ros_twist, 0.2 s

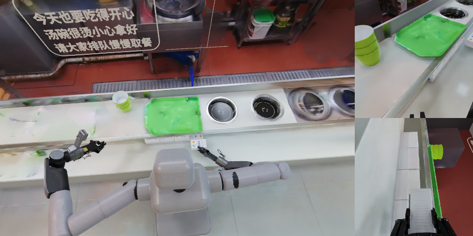R 270 -164 70, 65 76 -1, 2 -1 100, 35. L 307 432 258, 49 -59 -64, -77 -64 0, 10. Camera -118 5 1322, 46 -3 -89, -10 -99 -2

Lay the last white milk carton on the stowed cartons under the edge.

right_twist: {linear: {x: 0.066, y: -0.004, z: -0.028}, angular: {x: -0.01, y: -0.07, z: -0.03}}
right_gripper: {position: 0.024}
left_twist: {linear: {x: 0.000, y: 0.000, z: 0.000}, angular: {x: 0.00, y: 0.00, z: 0.00}}
left_gripper: {position: 0.010}
